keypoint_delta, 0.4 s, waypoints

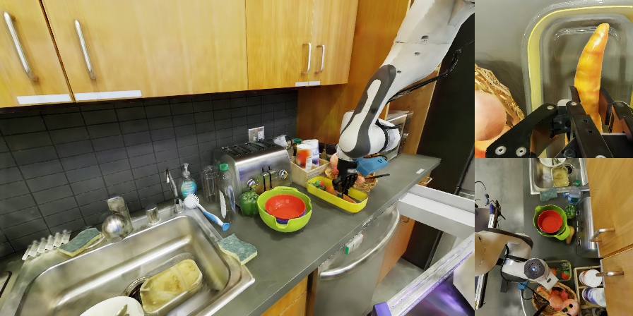R 408 441 684, -1 100 4, -87 1 -50, 23. Camera 630, -2 35 94, 100 6 0

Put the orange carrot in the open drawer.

R508396492480500486520499510
